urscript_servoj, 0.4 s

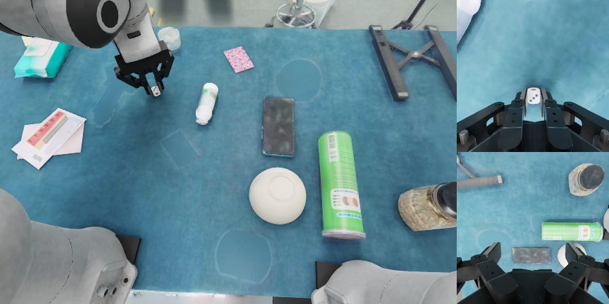R joints 0 -40 0 -153 0 113 44, 335 -251 303, 1 1 -100, -100 -1 -1, 85. L joints 8 11 -11 -154 7 165 92, 405 221 29, -1 0 -100, -55 83 0, 17. Camera 33 -6 493, 42 5 -90, 12 -99 0
servoj([0.0022, -0.6972, -0.0026, -2.6721, 0.0027, 1.9805, 0.7662]) # right
rq_move(0) # right
servoj([0.1421, 0.1981, -0.1833, -2.6906, 0.1254, 2.8767, 1.6123]) # left
rq_move(205) # left

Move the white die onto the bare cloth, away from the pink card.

servoj([0.1417, 0.1941, -0.1860, -2.6872, 0.1214, 2.8697, 1.6127]) # left
rq_move(105) # left
